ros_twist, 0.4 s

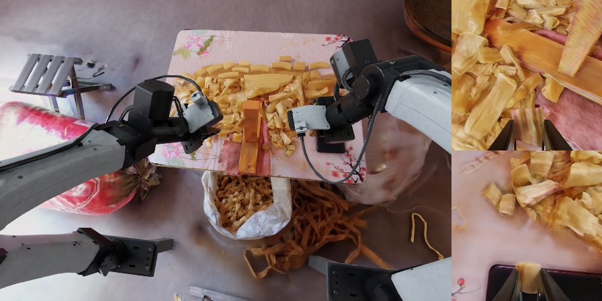R 342 -161 75, 6 21 -98, 97 23 11, 15. L 329 95 81, 41 -65 -65, -87 -49 -6, 21. Camera 90 10 611, 32 8 -94, 11 -99 -5

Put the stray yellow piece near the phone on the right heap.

right_twist: {linear: {x: 0.050, y: 0.017, z: 0.005}, angular: {x: 0.06, y: 0.05, z: -0.33}}
right_gripper: {position: 0.012}
left_twist: {linear: {x: 0.109, y: 0.036, z: 0.008}, angular: {x: 0.13, y: 0.07, z: -0.11}}
left_gripper: {position: 0.019}
